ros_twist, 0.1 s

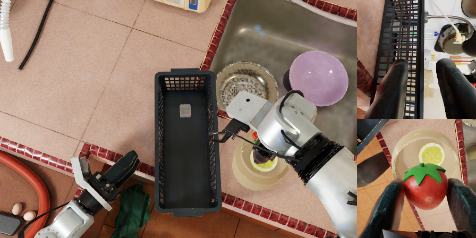R 283 -152 163, 1 1 -100, 79 -61 0, 39. L 275 99 73, 74 -67 -2, 1 -1 100, 28. Camera 76 5 922, 32 1 -95, 2 -100 0

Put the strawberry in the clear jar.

right_twist: {linear: {x: -0.013, y: -0.014, z: 0.003}, angular: {x: -0.01, y: 0.10, z: 0.03}}
right_gripper: {position: 0.032}
left_twist: {linear: {x: 0.000, y: 0.000, z: 0.000}, angular: {x: 0.00, y: 0.00, z: 0.00}}
left_gripper: {position: 0.028}
